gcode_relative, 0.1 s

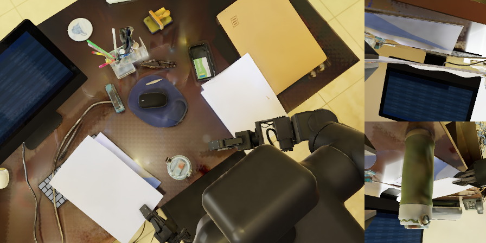R 174 -62 182, 43 82 -37, 17 33 93, 73. L 141 239 73, 99 17 -1, -2 21 98, 5. Camera 168 66 1073, 14 -10 -98, -59 -81 0

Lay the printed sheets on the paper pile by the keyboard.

T1 G91 G1 X0.0 Y0.0 Z0.0 A0.0 B0.0 C0.0 S72.1
T2 G91 G1 X-1.4 Y-4.6 Z-3.8 A-0.6 B0.1 C-1.0 S0.0
